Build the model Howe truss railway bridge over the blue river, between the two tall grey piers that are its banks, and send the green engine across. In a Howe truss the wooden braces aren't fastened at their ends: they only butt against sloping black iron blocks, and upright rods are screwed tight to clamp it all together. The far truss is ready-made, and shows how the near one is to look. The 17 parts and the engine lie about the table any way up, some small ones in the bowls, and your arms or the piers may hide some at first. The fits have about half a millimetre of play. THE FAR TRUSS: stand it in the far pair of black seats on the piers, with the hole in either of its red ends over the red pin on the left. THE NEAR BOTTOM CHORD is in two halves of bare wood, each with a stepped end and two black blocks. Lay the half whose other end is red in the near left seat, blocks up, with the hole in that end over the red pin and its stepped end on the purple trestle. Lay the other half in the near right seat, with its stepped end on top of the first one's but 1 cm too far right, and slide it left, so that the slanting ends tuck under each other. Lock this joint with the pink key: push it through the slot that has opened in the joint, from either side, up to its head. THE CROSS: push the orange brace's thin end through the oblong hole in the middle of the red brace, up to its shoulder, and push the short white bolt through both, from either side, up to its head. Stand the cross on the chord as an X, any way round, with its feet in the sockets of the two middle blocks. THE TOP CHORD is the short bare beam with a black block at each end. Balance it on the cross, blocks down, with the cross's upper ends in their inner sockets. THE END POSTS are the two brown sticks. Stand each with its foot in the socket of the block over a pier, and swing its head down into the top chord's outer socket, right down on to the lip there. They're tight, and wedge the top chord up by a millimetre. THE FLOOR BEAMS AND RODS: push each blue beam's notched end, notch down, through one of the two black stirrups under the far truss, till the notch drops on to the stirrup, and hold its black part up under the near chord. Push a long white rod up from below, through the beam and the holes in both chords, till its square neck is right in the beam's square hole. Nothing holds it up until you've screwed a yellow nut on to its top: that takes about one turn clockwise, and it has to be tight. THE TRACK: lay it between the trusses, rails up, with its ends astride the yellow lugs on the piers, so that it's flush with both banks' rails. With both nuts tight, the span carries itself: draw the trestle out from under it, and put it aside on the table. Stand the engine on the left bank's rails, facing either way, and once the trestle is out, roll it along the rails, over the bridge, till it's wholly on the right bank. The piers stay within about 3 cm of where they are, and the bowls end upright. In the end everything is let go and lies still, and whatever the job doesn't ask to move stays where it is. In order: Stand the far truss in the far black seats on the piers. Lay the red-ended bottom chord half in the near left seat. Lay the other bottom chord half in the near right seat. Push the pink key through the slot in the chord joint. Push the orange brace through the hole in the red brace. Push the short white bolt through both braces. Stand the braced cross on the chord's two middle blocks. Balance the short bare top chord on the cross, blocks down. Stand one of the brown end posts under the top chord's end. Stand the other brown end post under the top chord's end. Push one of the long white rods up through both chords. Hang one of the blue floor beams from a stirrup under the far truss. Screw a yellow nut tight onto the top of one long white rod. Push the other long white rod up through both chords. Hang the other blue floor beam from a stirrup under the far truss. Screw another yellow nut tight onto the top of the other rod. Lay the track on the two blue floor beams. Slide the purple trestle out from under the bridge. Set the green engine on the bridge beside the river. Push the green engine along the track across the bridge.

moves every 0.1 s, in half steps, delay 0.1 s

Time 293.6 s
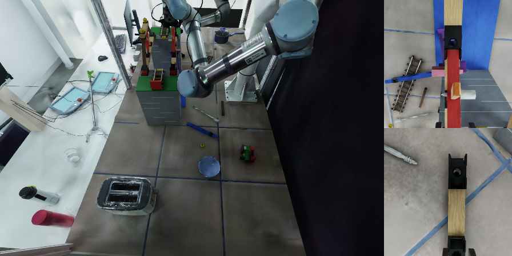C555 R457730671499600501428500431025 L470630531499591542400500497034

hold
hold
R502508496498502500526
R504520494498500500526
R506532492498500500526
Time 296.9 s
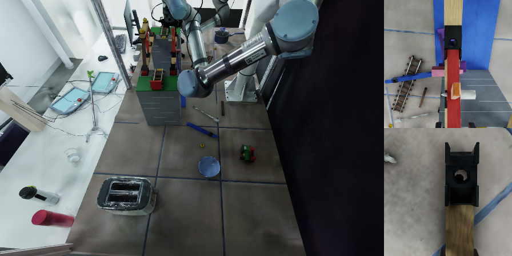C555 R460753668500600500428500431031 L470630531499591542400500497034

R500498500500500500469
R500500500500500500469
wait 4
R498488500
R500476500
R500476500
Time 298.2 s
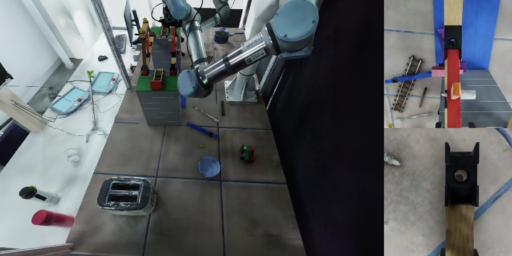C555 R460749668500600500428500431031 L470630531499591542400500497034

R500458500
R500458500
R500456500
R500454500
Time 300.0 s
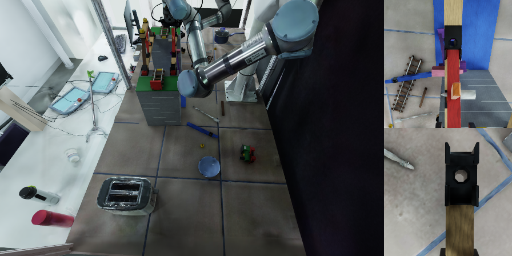C555 R462738668494600499434495425031 L470630531499591542400500497034

R564490466494442544490
R578474456493436550490
R589452445489432557490
R601428434487430561490
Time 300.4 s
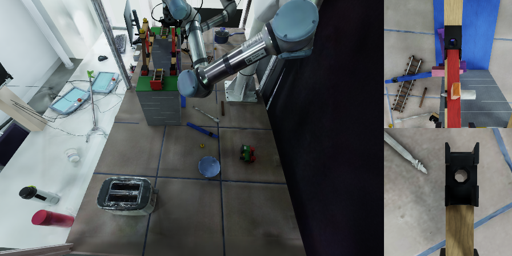C555 R468737665479598494452484414031 L470630531499591542400500497034

R610402426483432563490
R618380419481434563490
R622360417479438563490
R624346417477442561490
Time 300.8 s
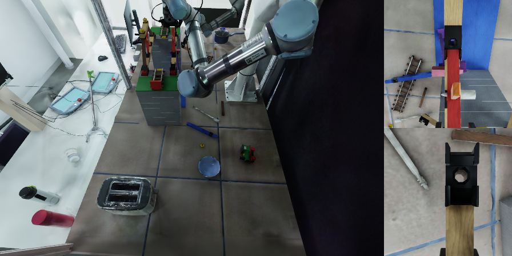C555 R483725656456587477489469406031 L470630531499591542400500497034

R622338423477448557490
R614340430477456553490
R603352440478464545490
R585374451482472537490
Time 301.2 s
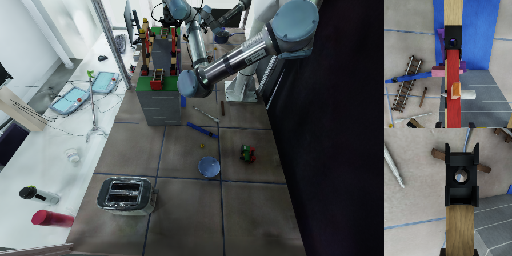C555 R495708648445574461514462409031 L470630531499591542400500497034

R564406464485480527490
R541438478491488517490
R523464487495492510490
R512482493498496506490
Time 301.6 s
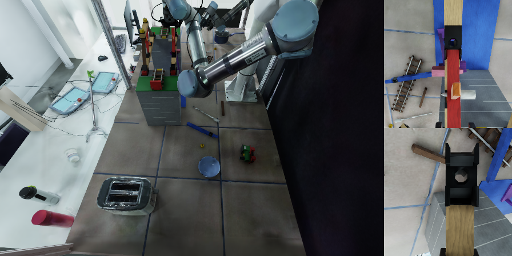C555 R504695643440563450528459413031 L470630531499591542400500497034

R506492496
R504498498
hold
hold
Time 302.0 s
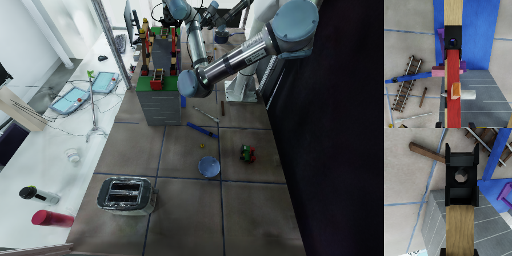C555 R505694643440562450529459414031 L470630531499591542400500497034

hold
R495496488498498502490
R480480455493492510490
R459454406483482525490
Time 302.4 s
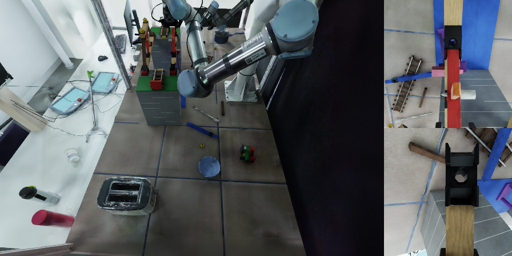C555 R505694642440561449530459414031 L470630531499591542400500497034

R439422345472472544490
R428382288459464560490
R442398319465470550490
R448364287453466561490
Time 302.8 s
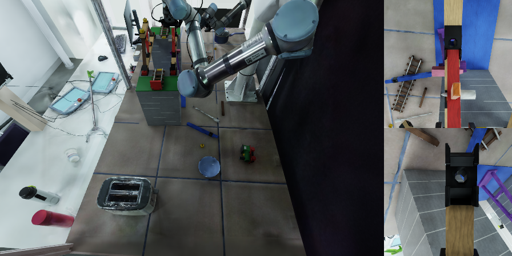C555 R497684622437543435548456424031 L470630531499591542400500497034

R461328264440466569490
R473356307449472557490
R486318286435472564490
R496362346450480547490
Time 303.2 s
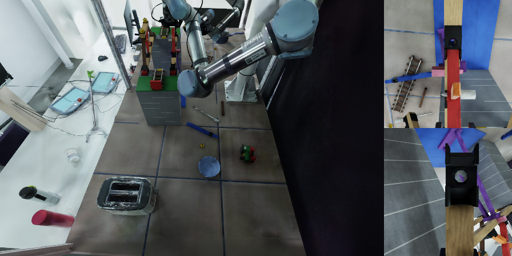C555 R493666597440511421569457441031 L470630531499591542400500497034

R509324329433480554490
R524292324417482557490
R524326360428486546490
R537304366414488547490
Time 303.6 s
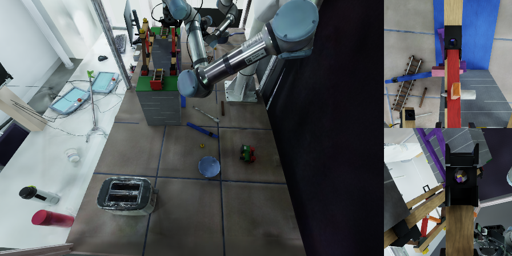C555 R494647579447480418581459457031 L470630531499591542400500497034

R546298383404490541490
R552292397392492538490
R554300417387494530490
R549324439391494522490
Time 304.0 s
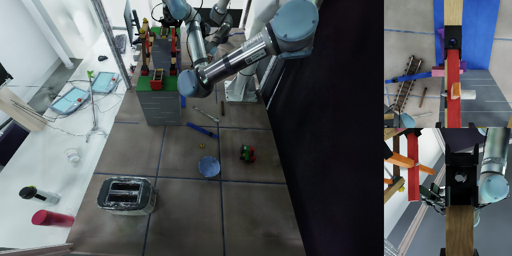C555 R500620562459436435591463479031 L470630531499591542400500497034

R540358458400496511490
R529394472418496506490
R519428483438496501490
R511456489460498500490
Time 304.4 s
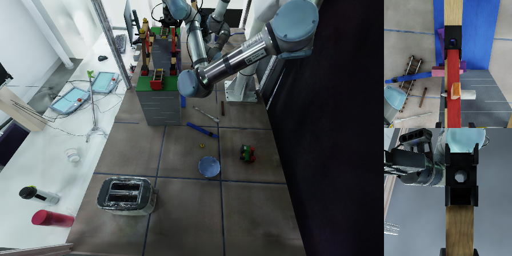C555 R505603557464414465593463496031 L470630531499591542400500497034

R506476494478498499490
R502488496490500501490
R500494496
R500498496
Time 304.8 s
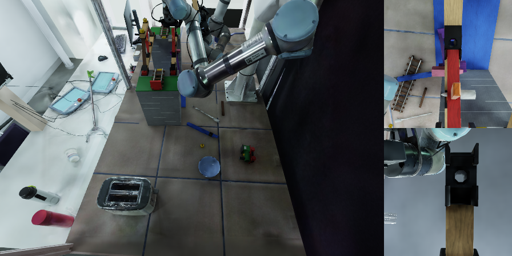C555 R505600557464411473593463500031 L470630531499591542400500497034

R500498496
hold
hold
hold
